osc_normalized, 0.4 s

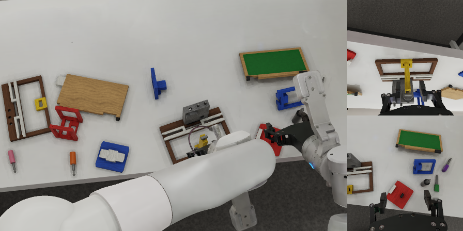R 533 -186 135, 66 8 -74, 17 -98 5, 69. L 516 -20 85, 41 9 -91, -27 96 -3, 34. Camera 193 89 1060, 38 -5 -92, -12 -99 0

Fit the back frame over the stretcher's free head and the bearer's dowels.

[0.000, 0.000, 0.000, 0.000, 0.000, 0.000, -0.95, -0.046, 0.223, 0.166, -0.187, -0.111, 0.397, -0.51]
